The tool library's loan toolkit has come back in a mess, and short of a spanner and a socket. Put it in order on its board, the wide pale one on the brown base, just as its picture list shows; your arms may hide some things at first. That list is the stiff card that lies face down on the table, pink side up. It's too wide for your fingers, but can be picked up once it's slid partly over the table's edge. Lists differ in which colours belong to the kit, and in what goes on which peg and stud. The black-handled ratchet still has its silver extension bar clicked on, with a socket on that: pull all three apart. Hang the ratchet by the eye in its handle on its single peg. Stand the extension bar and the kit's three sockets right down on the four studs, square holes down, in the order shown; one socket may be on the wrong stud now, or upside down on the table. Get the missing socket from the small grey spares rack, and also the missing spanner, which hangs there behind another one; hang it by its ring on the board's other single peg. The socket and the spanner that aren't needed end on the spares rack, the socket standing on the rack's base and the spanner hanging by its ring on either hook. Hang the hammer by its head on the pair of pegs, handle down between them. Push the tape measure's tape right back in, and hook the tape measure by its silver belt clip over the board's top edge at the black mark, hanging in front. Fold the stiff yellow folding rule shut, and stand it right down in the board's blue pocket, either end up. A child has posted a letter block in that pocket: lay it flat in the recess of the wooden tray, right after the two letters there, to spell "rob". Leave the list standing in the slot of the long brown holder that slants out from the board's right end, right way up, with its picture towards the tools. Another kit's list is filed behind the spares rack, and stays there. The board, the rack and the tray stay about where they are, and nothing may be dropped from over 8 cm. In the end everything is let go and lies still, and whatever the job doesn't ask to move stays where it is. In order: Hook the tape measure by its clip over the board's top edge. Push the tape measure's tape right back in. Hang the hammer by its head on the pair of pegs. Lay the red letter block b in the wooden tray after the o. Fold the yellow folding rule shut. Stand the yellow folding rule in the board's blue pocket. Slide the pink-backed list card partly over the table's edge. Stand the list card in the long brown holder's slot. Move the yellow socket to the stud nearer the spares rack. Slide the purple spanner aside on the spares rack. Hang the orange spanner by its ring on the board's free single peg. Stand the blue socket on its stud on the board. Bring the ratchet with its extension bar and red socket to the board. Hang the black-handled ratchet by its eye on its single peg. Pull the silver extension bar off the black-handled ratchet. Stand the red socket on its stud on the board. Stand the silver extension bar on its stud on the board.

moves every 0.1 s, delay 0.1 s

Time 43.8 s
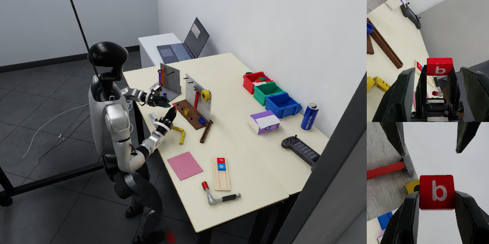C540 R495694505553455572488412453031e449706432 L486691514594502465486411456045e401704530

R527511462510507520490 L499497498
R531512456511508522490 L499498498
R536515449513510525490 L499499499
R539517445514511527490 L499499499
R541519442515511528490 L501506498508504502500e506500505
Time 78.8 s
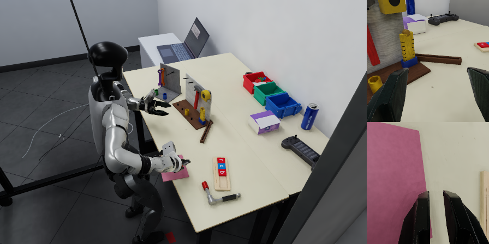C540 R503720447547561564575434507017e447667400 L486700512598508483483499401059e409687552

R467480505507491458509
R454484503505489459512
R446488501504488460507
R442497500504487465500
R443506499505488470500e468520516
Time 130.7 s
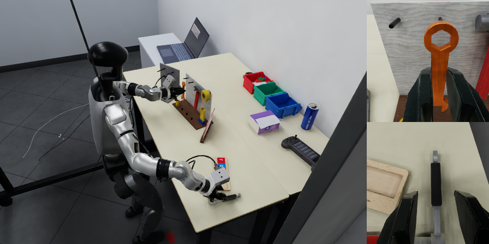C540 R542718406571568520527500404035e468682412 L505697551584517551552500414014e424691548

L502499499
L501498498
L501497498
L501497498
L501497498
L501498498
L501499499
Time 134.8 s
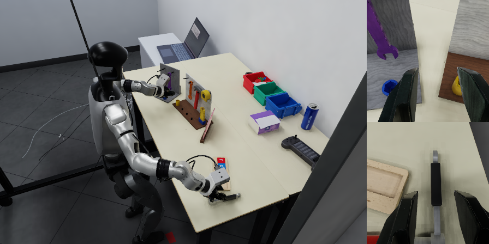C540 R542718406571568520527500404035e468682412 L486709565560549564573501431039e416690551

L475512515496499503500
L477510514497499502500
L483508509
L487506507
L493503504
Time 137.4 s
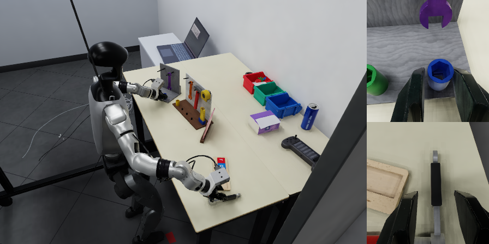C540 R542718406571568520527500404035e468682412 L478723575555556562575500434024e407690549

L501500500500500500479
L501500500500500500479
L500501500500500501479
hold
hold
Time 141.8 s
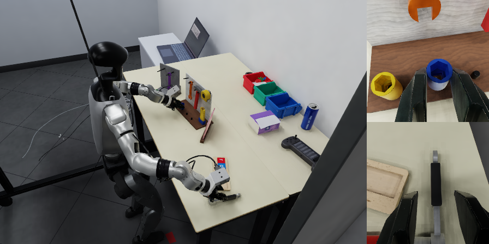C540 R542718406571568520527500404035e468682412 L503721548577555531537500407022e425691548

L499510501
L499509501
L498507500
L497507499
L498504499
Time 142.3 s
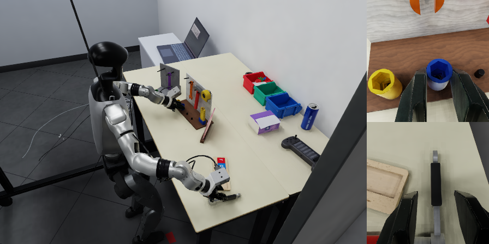C540 R542718406571568520527500404035e468682412 L504722548577555531537500407022e425692548

L498504500
L498504500
L498503500
L498503500
L498502500
L499502500
L499502500
L499502500
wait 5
R501506499 L500500499500500500515
R502512498 L500500500500500500515
R504520499 L496495498500500500513
R505525502 L495487498
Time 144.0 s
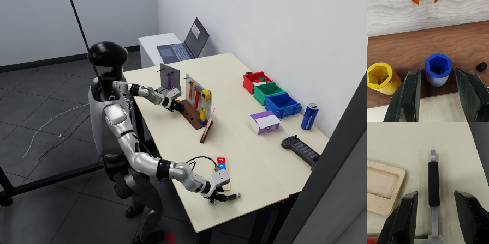C540 R543720405572567519526500403035e469682413 L502724548576557531536501407034e424692548

R504523502 L491481495
R502520501 L489478494
R500512500 L490480494
R500507501 L492482494
R500503502500500501465 L496488496
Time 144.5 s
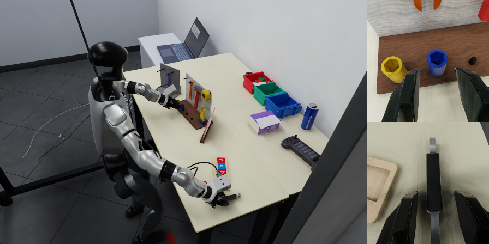C540 R544727405572567519526500403035e472683417 L498718546577557531536501407035e421691550

R500502503500500500465 L499493499
R500502503500500500478 L501496500
R500501503500499500488 L501496501
R500501502501500501488 L501496501
R500501502501500501488 L501497501
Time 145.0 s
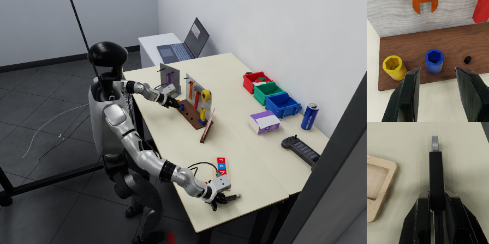C540 R545728405572567518526499403013e472683417 L497717545577556530536501407035e421690550

R500501502 L501497500
R499501501 L501498500
L501498500
hold
hold
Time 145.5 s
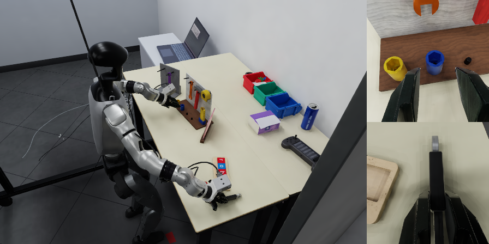C540 R545728405571568519526500403013e472683417 L497716545577556530536501407035e421690550

hold
R499494500
R499486501500499499490
R494478510504493495490
R492471519507487490490
R487466536512479483490
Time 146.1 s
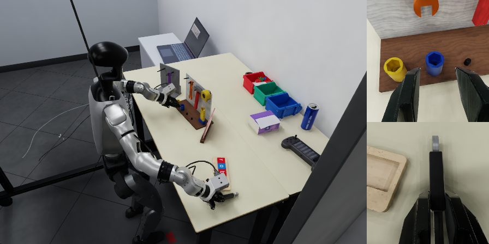C540 R540726408569567526533503405013e467685414 L497716545577556530536501407035e420690550

R484464547516474479490
R478466558518472477490 L497497494493503498500
R476468561517472477490 L495493487487507497500
R471473564515475480490 L491488476478511495500
R470476562513478482490 L490485466472515494500
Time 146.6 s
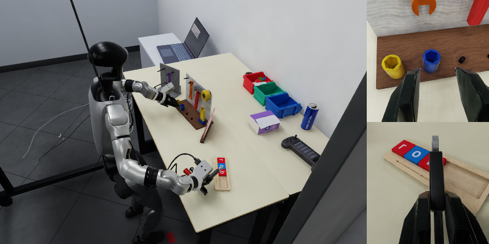C540 R530719430565542563565512425013e455691412 L496714543579557522533492406035e418689551

R467481562511482485490 L485483457467517492500
R466485562509484487490 L483481451466517490500
R464488562508487489490 L480481445467517489500
R463490561506489490490 L479480443468517488500
R461491560504491492490 L480483448471515489500
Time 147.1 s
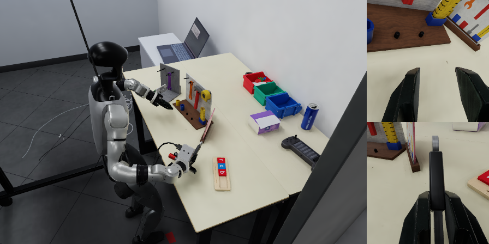C540 R514714457552520583583511445013e444698416 L489708524586547478507446416035e407689550

R460490560503493493490 L481485452474514490500e482515482
R462489556502494495490 L484487460478512491500e487514483
R462489553502495496490 L486490466482511493500
R466489545501497496490 L488494475487509495500
R468488541502498497490 L490497478489508497500
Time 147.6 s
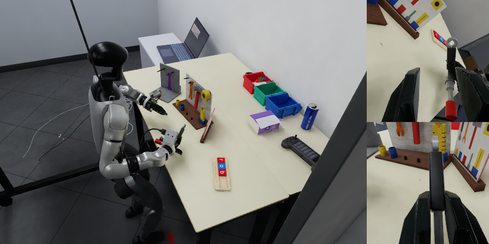C540 R496711483545513588588508454013e434702423 L482701506584519449483420442035e400694544

R473488533501498497490 L492501486494505499500
R476489528501498498490 L495503492497503501500
R482491521 L496505496
R486492517 L497505497
R492494510 L497505497
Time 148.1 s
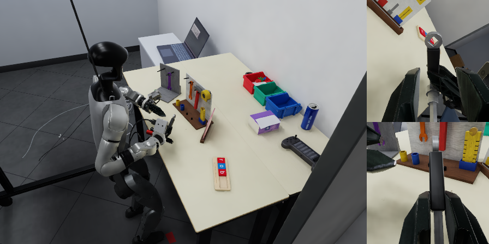C540 R487708493543512589590506456013e429702426 L481700503582515445479418447035e399695543

R495496505 L497505497e498503495
R497496502 L497504498e498503495
R498496501 L498502499
R499496501
R499497501
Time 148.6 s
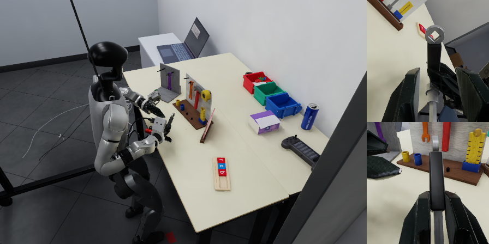C540 R487708494543513589589506456013e429703426 L480701502581516444480417448035e399695542

R499497501
R499497501
R500498501
hold
hold
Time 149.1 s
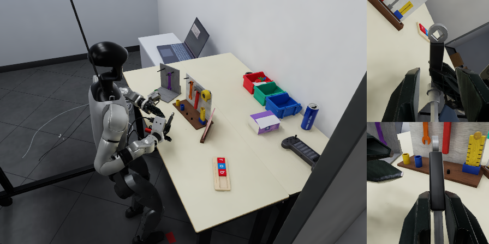C540 R486707494544511589589506456013e428703427 L480701503581516444480417447035e399696542

hold
L503501496
L507502492501499500500
L512503487
L515506486503499500500
L517507487
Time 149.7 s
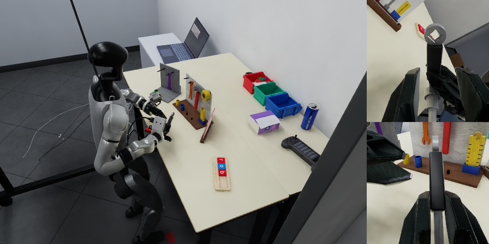C540 R486707494544511589589506455013e428703427 L483701499582516445480418447035e402698540

L517507488
L514506491
L511505492
L506504496500500501464
L503502498500500501464
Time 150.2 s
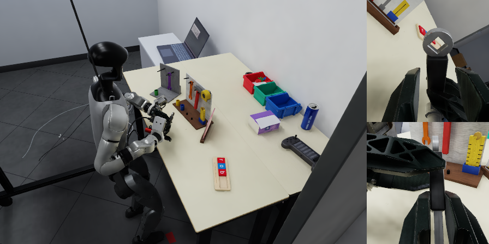C540 R486707494544511589589506456013e428703427 L488703495582517445480419445029e409702538

L501501500500500501478
L501500499500500500483
L501500499500500500483
L501500499500500500483
hold
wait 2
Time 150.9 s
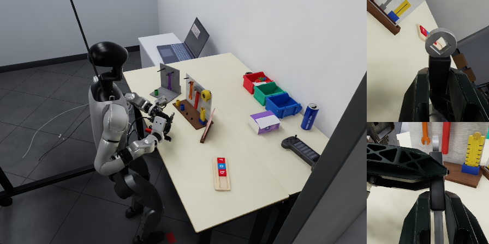C540 R487707494544511589589506455013e428703427 L489703495582517446481419445018e410702537

hold
R499500500500500499522
R499500500500500499522
R500500500500500499518
R500502499
R500502499
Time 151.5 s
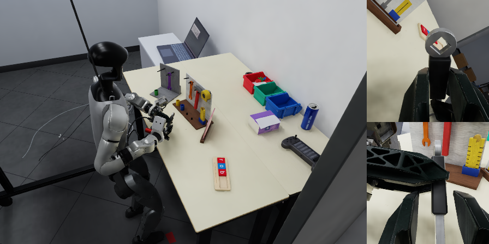C540 R486707495544511589589505455033e428702426 L489704495582518446481419445018e410702537

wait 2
R498500495
R496499491
R494498487
R494494485
R494494486 L501500508502492503490
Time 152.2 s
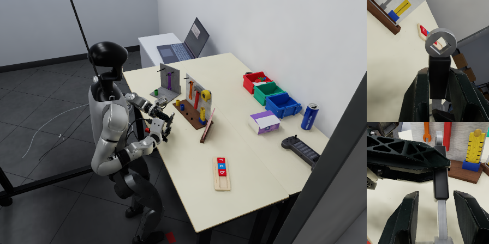C540 R484708491544512589589505456033e426701425 L489704495582518446481419445018e409702536

R496494489 L503501515503483506490
R498495494 L505500527504474510490
R500496497 L506499534506469512490
R500496499 L506499543506469513490
R500497499 L506499548506470513490
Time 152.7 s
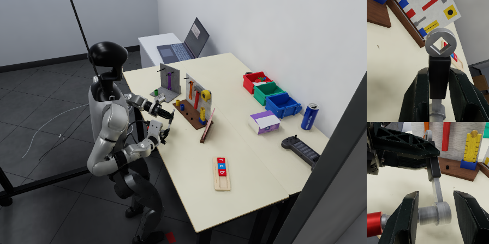C540 R483707488544511589589505456033e424699423 L491704505592533477513422439018e410704533

R502499503497496490500 L505500548505475512490
R504502508492491480500 L504499543503479510490
R506505511488488471500 L502500535501485509490
R505507513487487470500 L502500529500489507490
R505507513489487470500 L502502523500492506490
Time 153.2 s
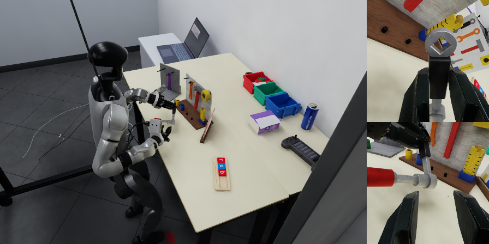C540 R485707491537509592592480465033e430700422 L494703522589545505539429442018e414705533

R505508514489486470500 L501503518500494505490
R505508513490485469500 L500503511500496503490
R505508513491484469500 L500503506500498502490
R505508513493483470505 L500502502
R505507512495482471505 L500502502
